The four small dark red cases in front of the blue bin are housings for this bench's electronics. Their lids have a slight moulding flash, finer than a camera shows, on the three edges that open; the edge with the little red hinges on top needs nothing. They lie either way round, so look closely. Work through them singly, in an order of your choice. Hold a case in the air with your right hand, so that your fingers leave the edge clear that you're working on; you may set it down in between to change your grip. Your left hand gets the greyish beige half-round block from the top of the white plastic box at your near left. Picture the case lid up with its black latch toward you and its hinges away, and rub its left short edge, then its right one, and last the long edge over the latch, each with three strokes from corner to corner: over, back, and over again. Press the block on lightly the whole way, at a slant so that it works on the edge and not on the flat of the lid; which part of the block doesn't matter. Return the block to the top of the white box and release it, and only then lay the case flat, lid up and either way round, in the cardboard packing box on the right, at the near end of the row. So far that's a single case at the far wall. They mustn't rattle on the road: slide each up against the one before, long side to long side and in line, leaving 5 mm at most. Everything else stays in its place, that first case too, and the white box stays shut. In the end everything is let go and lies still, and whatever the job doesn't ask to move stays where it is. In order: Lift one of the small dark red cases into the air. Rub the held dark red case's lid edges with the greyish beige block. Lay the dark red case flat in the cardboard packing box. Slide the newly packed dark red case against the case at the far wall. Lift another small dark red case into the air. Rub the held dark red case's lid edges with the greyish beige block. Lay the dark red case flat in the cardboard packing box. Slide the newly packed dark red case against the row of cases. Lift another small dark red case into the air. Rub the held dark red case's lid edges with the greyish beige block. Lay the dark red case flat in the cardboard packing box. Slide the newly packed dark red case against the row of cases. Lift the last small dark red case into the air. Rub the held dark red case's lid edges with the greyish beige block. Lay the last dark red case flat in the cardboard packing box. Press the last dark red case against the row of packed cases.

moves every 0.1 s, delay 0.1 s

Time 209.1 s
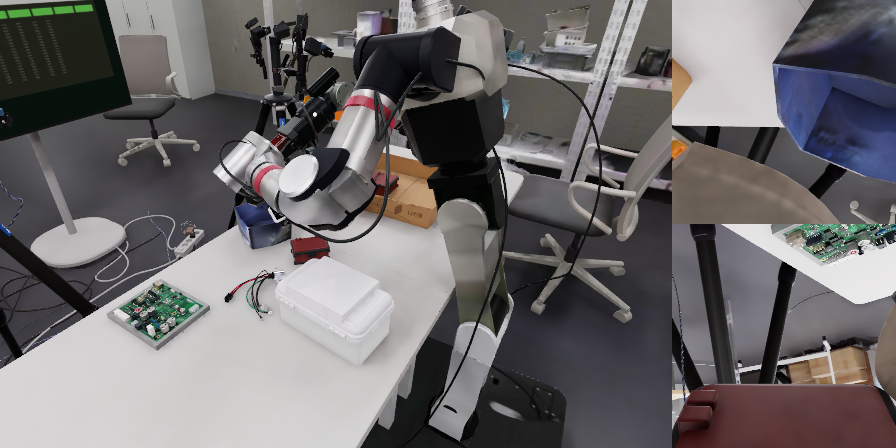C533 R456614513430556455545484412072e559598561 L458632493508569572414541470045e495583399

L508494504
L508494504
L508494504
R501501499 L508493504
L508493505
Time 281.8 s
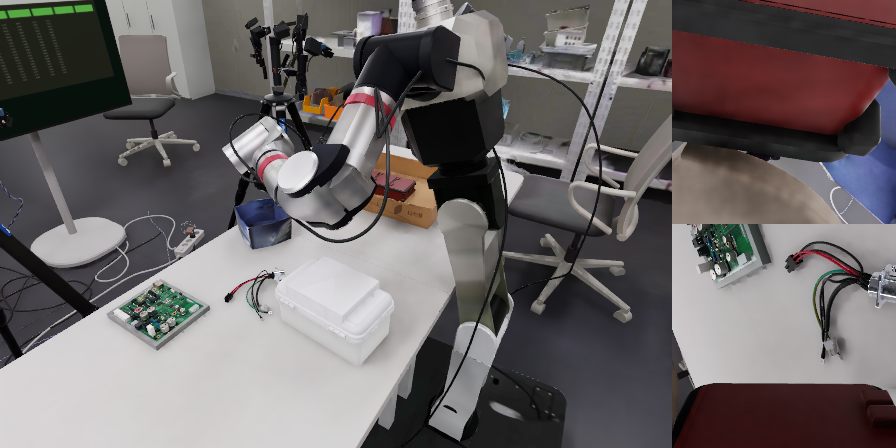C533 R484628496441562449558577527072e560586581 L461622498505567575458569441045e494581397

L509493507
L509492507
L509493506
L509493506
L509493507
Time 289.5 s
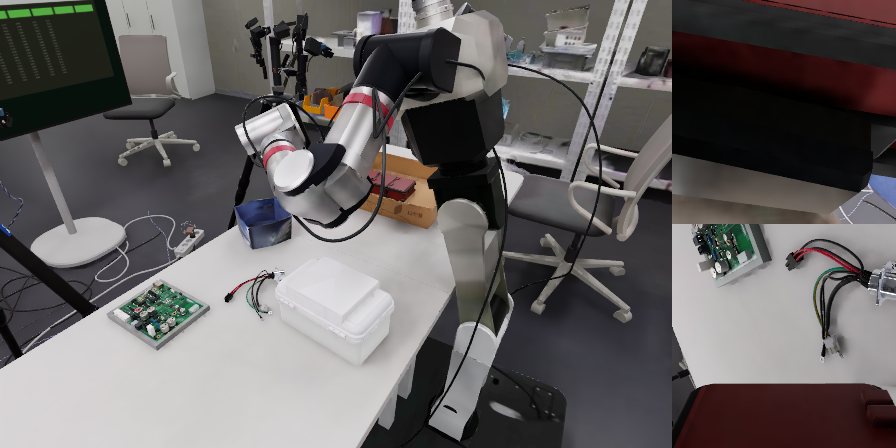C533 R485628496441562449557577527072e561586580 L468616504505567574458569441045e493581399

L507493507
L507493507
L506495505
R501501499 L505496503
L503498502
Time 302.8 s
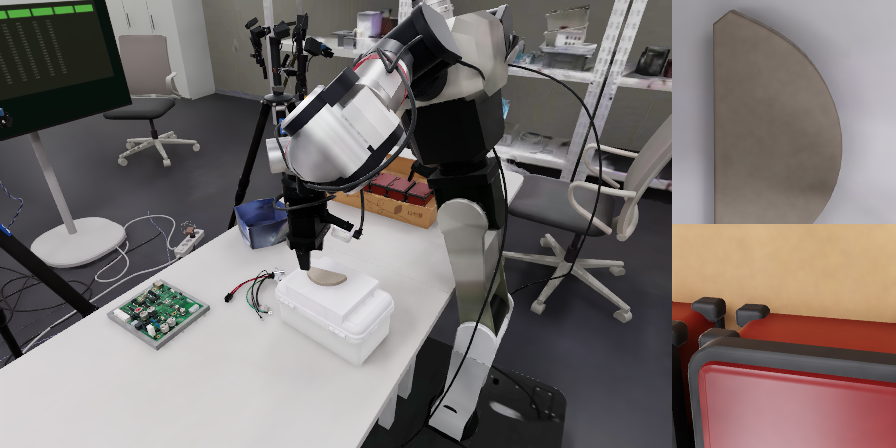C533 R576676590477596515582527450087e619558593 L487641433507600498470500405067e501552379

R496500502
R498500500
hold
hold
R500496497
R502491495
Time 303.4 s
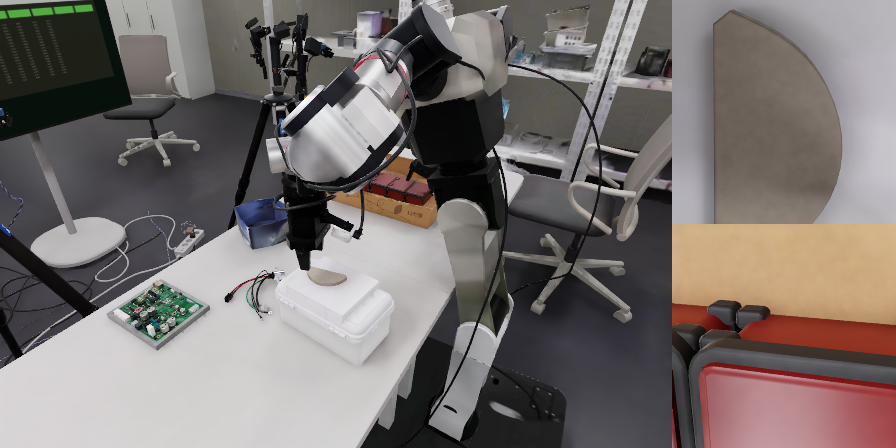C533 R575676590477596515582527450087e619557593 L487641433507600498470500405067e501552379

R499474490
R494459486
R490450483
R490446481
R493460486
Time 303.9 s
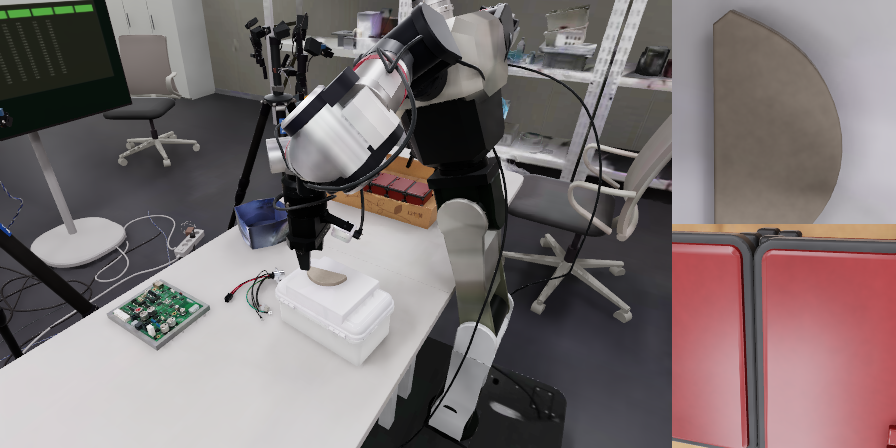C533 R572657584477596515582528450087e618545596 L487641433507600498470500405067e501552379

R496476491
R500490496
R500497498
hold
hold
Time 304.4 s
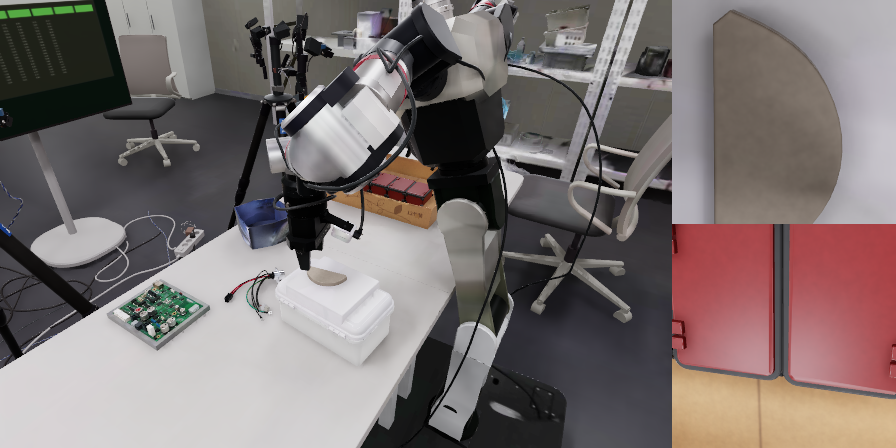C533 R571648581477596515582528451087e616536597 L487641433507600498470500405067e501552379

hold
hold
hold
hold
hold
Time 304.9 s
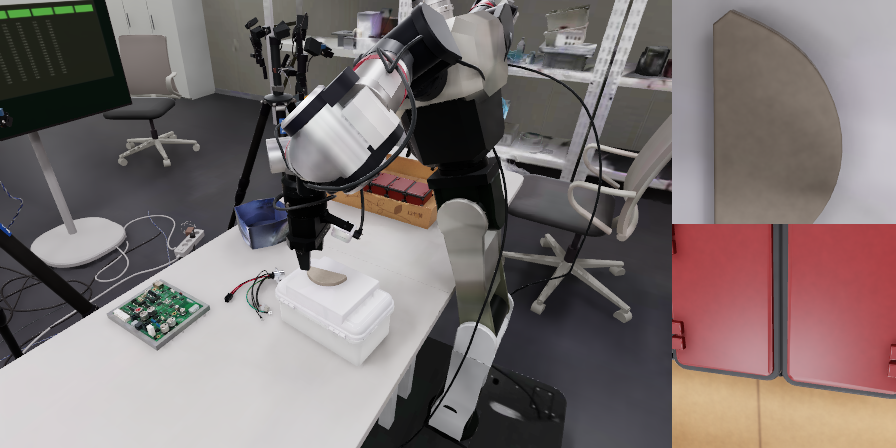C533 R571648581477596515582527450087e616536597 L487641433507600498470500405067e501552379

hold
hold
hold
hold
hold
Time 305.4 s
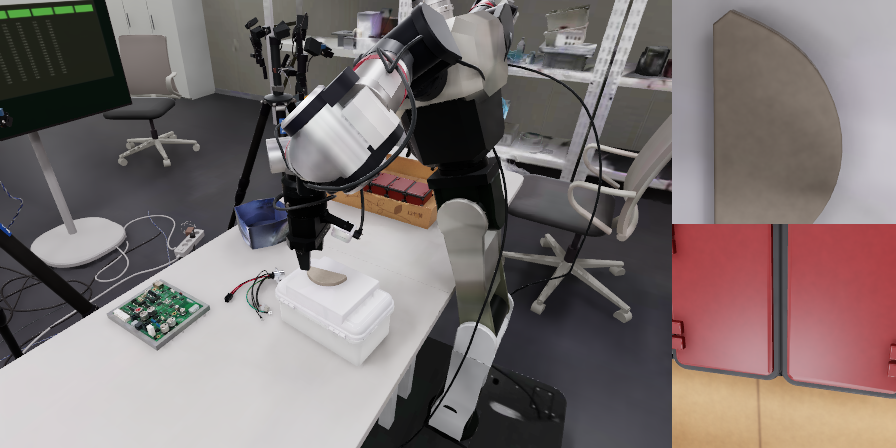C533 R571648581477596515582527450087e616536597 L487641433507600498470500405067e501552379

done
